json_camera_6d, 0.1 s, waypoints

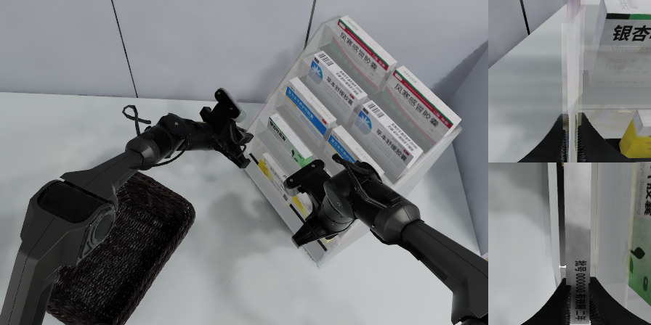R 152 115 819, 1 36 93, 83 -53 19, 12. L 6 -57 977, 65 -4 76, 54 72 -43, 5. Camera 897, 4 -50 -86
{"right": {"position": [0.152, 0.115, 0.819], "rotation": [-0.561, -0.771, 0.303, 0.828, -0.527, 0.193], "gripper": 0.012}, "left": {"position": [0.006, -0.057, 0.977], "rotation": [0.530, -0.690, -0.492, 0.539, 0.723, -0.432], "gripper": 0.005}}

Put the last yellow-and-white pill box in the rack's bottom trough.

{"right": {"position": [0.151, 0.122, 0.833], "rotation": [-0.558, -0.772, 0.306, 0.830, -0.525, 0.190], "gripper": 0.009}, "left": {"position": [0.006, -0.057, 0.977], "rotation": [0.529, -0.692, -0.491, 0.543, 0.721, -0.430], "gripper": 0.000}}
